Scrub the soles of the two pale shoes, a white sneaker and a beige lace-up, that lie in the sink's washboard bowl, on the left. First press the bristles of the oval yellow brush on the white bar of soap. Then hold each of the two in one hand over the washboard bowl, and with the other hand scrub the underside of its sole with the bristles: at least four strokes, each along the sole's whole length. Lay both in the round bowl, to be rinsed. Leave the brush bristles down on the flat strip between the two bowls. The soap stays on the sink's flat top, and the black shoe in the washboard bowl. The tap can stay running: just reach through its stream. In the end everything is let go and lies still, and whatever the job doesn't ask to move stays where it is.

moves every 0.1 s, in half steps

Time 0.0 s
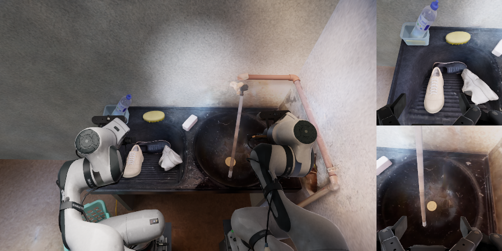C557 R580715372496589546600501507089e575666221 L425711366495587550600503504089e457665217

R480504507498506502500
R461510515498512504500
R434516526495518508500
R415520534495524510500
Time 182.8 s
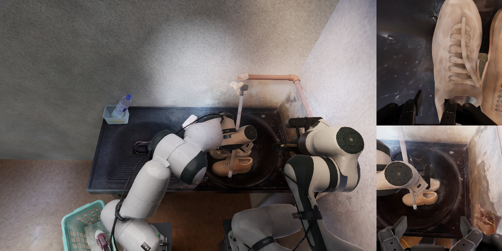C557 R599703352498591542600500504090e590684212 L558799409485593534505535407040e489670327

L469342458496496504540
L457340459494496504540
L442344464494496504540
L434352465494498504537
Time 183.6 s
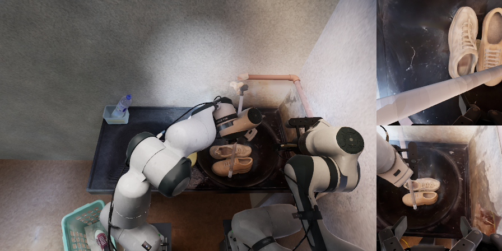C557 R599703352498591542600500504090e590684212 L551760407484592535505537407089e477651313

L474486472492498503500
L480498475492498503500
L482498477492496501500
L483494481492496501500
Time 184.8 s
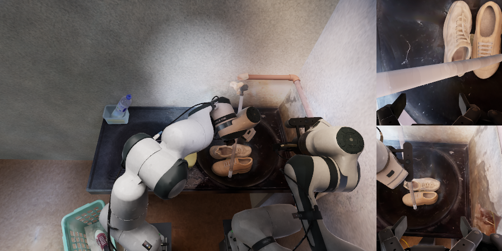C557 R599703352498591542600500504090e590684212 L547759403482593532506533406089e475649311

hold
L502500502
L502500502
L502500502
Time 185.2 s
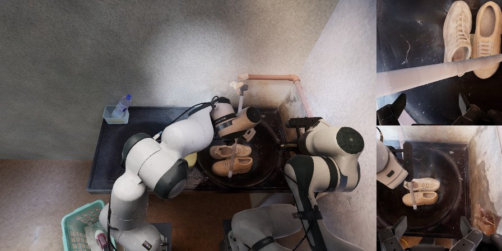C557 R599703352498591542600500504090e590684212 L547759403482593532506533406089e475649311

L502500502
L502500502
L502500502
L502500502
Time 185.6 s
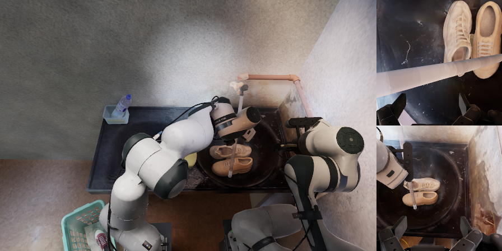C557 R599703352498591542600500504090e590684212 L547759403482593532506533406089e475649311

L504500502
L502500502
L502500502
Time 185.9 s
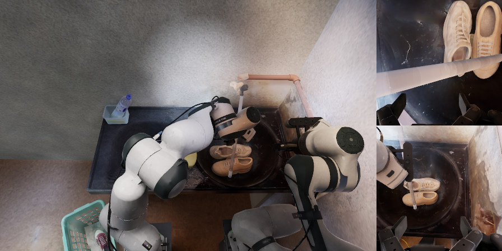C557 R599703352498591542600500504090e590684212 L547759403482593532506533406089e475649311

L504500502
L502500502
L504500502
L502500502
L504500502
done
